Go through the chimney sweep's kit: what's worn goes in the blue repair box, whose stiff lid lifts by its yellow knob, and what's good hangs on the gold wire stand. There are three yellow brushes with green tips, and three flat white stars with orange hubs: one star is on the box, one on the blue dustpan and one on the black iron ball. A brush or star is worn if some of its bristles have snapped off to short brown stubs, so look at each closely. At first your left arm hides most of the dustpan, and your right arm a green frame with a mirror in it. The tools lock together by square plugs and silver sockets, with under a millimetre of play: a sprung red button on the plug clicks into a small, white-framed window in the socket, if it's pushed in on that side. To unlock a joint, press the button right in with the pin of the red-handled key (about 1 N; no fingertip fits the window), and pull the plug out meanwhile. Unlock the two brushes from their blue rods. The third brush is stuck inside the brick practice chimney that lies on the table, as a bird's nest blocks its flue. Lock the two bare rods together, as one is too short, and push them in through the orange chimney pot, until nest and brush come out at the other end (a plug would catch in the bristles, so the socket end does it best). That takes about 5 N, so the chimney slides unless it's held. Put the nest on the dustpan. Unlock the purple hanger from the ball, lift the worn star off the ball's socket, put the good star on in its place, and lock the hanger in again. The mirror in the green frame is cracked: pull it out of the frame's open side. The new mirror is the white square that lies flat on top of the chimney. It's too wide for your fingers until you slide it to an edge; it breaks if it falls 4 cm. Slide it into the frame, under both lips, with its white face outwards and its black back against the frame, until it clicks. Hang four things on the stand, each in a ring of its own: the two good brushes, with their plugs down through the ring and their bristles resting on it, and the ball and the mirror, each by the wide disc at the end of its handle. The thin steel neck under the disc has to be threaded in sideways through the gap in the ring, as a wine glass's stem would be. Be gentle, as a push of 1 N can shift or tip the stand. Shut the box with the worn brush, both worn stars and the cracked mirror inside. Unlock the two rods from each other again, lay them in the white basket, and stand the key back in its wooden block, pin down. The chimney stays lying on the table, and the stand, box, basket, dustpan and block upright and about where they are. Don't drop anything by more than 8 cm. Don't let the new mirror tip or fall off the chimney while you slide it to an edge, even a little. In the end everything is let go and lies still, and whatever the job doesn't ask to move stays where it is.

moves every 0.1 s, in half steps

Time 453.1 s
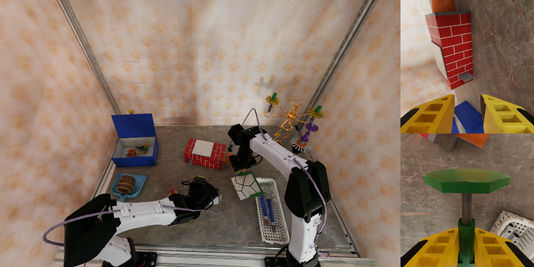C547 R539677358497600504596502529014 L495678344514554583480584449028

R517496473488508493490 L570460465538494478500
R515494476489506495490 L568454468539492474500
R515494476489506495490 L567452470540492472500
R514496478491504496490 L570450469538492471500
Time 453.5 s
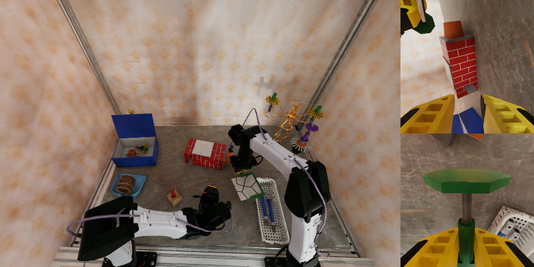C547 R539676356498600501596501527014 L507679335519542589480590462028

R512498484492504497490 L571446467538492471500
R509498491 L574442467537492470500
R506498495 L581432467538492468500
L585428465539494467500
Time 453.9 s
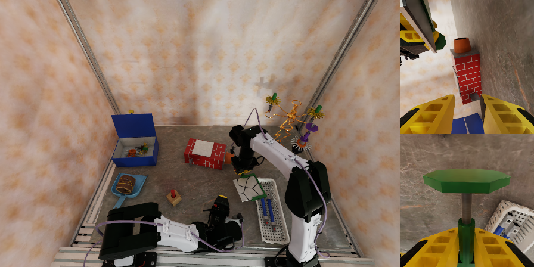C547 R541676355500600498597501526014 L518680327524529593483595475028

L578430468535494469500
L555434478528492471500
L546432484524490473500
L541434485522490474500
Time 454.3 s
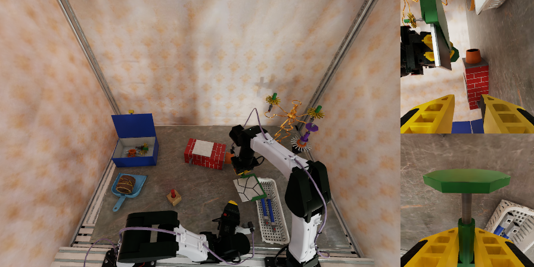C547 R541676355500600498597501526014 L527679322527517595488598486028

L542442483519492477500
L535448483518494479500
L528448488514494481500
L523448492513492479500
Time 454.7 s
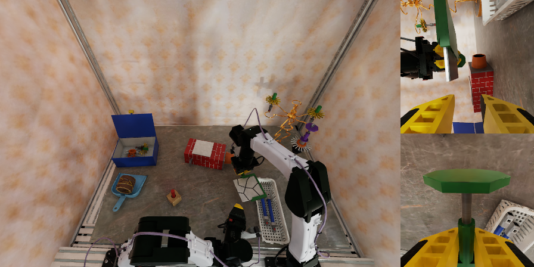C547 R541676355500600498597501526014 L532678319528510596490599493028

L523448492510492480500
L523454492510494480500
L520458493507494483500
L519460491507494483500
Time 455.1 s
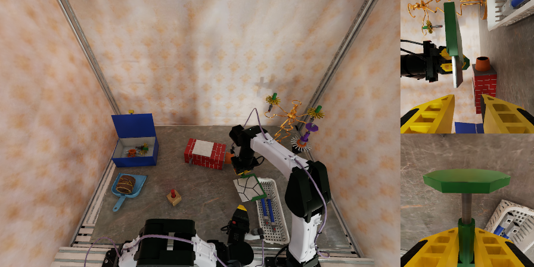C547 R541676355500600498597501526014 L534677317528506596492600496028

L514458495506494485500
L510460497505494484500
L506462499503494485500
L506464502503494485500
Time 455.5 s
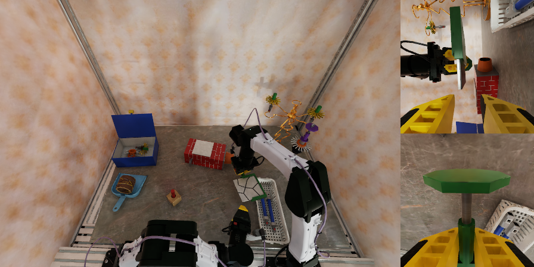C547 R541676355500600498597501526014 L535676317528504596493600498028

L506468502502494487500
L506468502502494487500
L504472501501496488500
L502482501500498493500
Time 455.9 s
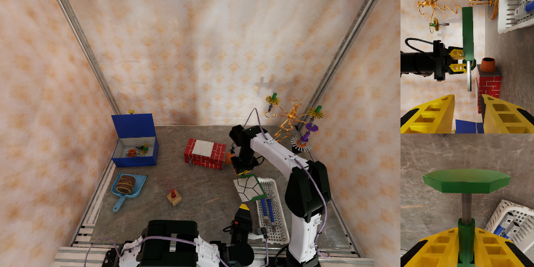C547 R541676355500600498597501526014 L536673317526502596498600499028

L500490500
L501492498
L501492498
L501494498
L500494500
L500494500
L500494500
L500494500
L500496500
L500496500
L500496500
L500496500
L500496500
L500496500
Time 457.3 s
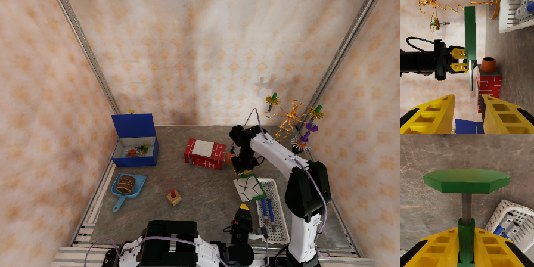C547 R541676355500600498597501526014 L536672317526502597499600499028

hold
hold
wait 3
L506504519
L512504534
